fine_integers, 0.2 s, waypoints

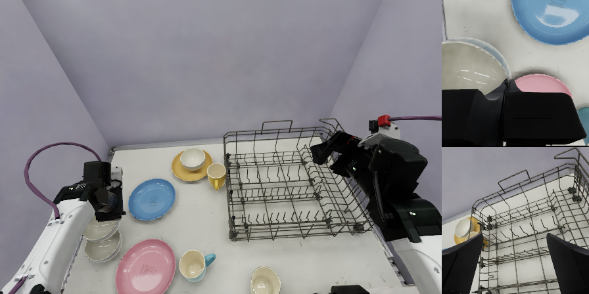R 325 -300 369, 97 -4 -23, -13 -92 -38, 88. L 291 356 159, 40 18 -90, 19 -98 -11, 2. Camera -44 15 812, 69 -3 -73, -7 -100 -3
32532,-29950,36912,-22488,5052,-17955,8820,29130,35600,15924,-29120,-2429,-6382,219

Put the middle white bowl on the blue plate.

32537,-29945,36938,-22480,5050,-17963,8820,31965,33398,16367,-29298,-2170,-6165,0
